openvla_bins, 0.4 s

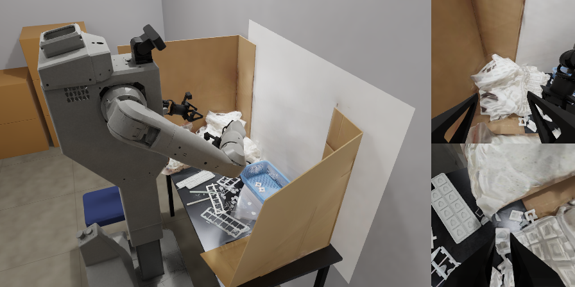R -22 63 1816, -57 67 48, 2 -58 82, 26. L -97 -169 1850, 86 10 50, 38 52 -76, 89. Camera 1138, 0 -83 -56

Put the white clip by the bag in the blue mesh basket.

146 129 105 126 134 129 45 128 128 128 128 128 128 253
